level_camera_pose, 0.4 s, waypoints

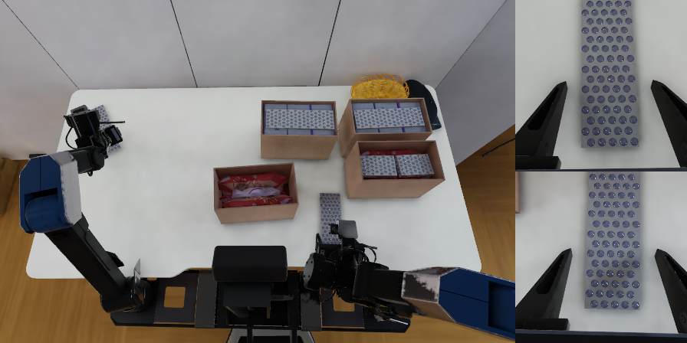R 186 831 157, 1 71 71, 100 1 -2, 80. L -476 832 465, -33 70 63, 88 -1 47, 80. Camera 861, -1 92 38, 100 2 0
R546708289501571571600501498080 L381708366467570563588499547080

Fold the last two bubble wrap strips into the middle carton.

R547713289501571570600500498080 L381713366467570563588499547080
